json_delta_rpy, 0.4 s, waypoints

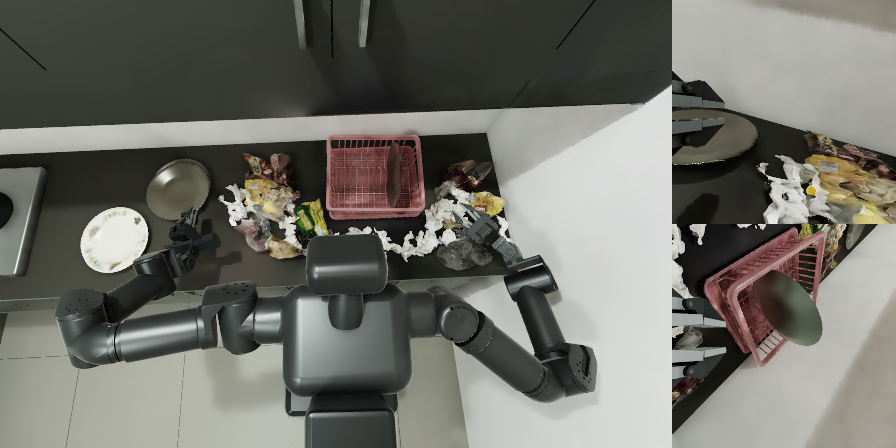R 334 -393 210, 80 49 -34, 59 -66 46, 22. L 369 503 164, 94 3 -34, -32 -26 -91, 12. Camera -28 18 1238, 30 -1 -95, -3 -100 0

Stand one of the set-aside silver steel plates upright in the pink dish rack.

{"right": {"position": {"x": 0.1, "y": 0.1, "z": -0.1}, "grip": 0.20}, "left": {"position": {"x": -36.9, "y": 98.3, "z": -76.8}, "rotation": {"roll": 12.7, "pitch": 9.7, "yaw": -0.6}}}
